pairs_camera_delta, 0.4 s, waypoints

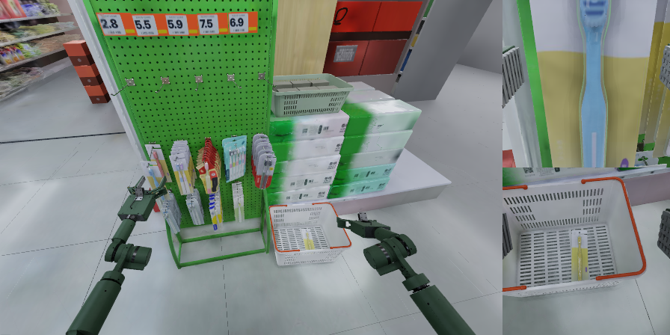R 431 232 901, 2 6 100, 100 2 -2, 85. L -423 44 889, 1 -63 78, 100 1 -1, 84. Base. Camera 1343, 0 -77 -63

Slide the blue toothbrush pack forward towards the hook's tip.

R: position x=+0 y=+0 z=+0 | L: position x=+0 y=+19 z=-23 rotation rx=-0.1 ry=+0.0 rz=+0.1 grip=+1 | base forward=+0 left=+0 turn_left=+0.0
